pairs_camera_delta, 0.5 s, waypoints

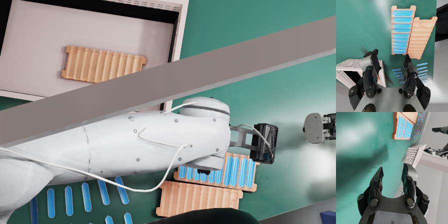R 293 38 1117, -81 15 57, -59 -9 -80, 52. L 82 70 1067, 13 14 98, -15 98 -12, 64. Camera 1186, 0 -16 -99

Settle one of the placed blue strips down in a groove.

R: position x=+0 y=+0 z=+0 grip=+1 | L: position x=+40 y=+45 z=+62 rotation rx=-2.0 ry=+2.2 rz=+0.2 grip=-1
